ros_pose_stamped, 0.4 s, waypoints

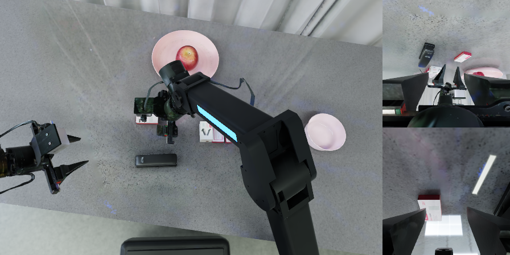R 401 61 44, -1 43 -90, -100 -1 0, 57. L 286 245 134, 33 -67 -66, 89 45 -1, 60. Camera 150 7 715, 33 -6 -94, 0 -100 6
right_pose: {position: {x: 0.4012, y: 0.0612, z: 0.0441}, orientation: {x: -0.694, y: 0.685, z: 0.160, w: 0.155}}
right_gripper: {position: 0.0567}
left_pose: {position: {x: 0.2863, y: 0.2454, z: 0.1342}, orientation: {x: 0.476, y: 0.776, z: -0.220, w: 0.349}}
left_gripper: {position: 0.0603}

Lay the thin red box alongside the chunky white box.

right_pose: {position: {x: 0.4197, y: 0.0808, z: 0.0467}, orientation: {x: -0.697, y: 0.686, z: 0.150, w: 0.146}}
right_gripper: {position: 0.0575}
left_pose: {position: {x: 0.2854, y: 0.2660, z: 0.1452}, orientation: {x: 0.457, y: 0.784, z: -0.217, w: 0.359}}
left_gripper: {position: 0.0598}
